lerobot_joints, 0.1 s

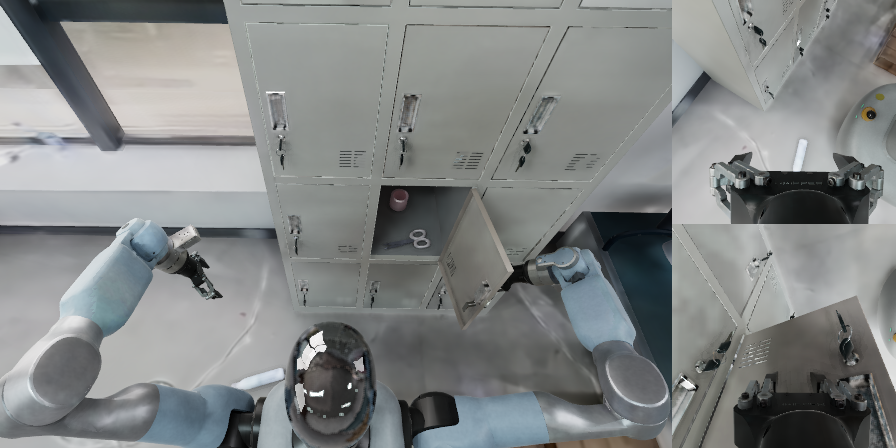R joints 106 18 -154 81 -120 -8 68, 447 -435 687, 27 58 -77, -94 32 -9, 43. L joints 56 57 -15 -108 -84 19 57, 370 335 790, 14 -26 -96, -85 -52 1, 103. Camera -101 -7 1778, 56 1 -83, 2 -100 0
{"right_j1.pos": 105.7, "right_j2.pos": 17.8, "right_j3.pos": -153.9, "right_j4.pos": 81.0, "right_j5.pos": -120.0, "right_j6.pos": -8.5, "right_j7.pos": 67.8, "right_grip.pos": 42, "left_j1.pos": 55.9, "left_j2.pos": 57.0, "left_j3.pos": -15.1, "left_j4.pos": -108.5, "left_j5.pos": -83.9, "left_j6.pos": 19.1, "left_j7.pos": 57.5, "left_grip.pos": 100}

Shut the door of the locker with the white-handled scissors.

{"right_j1.pos": 114.2, "right_j2.pos": 15.8, "right_j3.pos": -157.3, "right_j4.pos": 86.1, "right_j5.pos": -121.5, "right_j6.pos": -2.5, "right_j7.pos": 66.9, "right_grip.pos": 42, "left_j1.pos": 55.9, "left_j2.pos": 57.0, "left_j3.pos": -15.1, "left_j4.pos": -108.5, "left_j5.pos": -83.9, "left_j6.pos": 19.1, "left_j7.pos": 57.5, "left_grip.pos": 100}
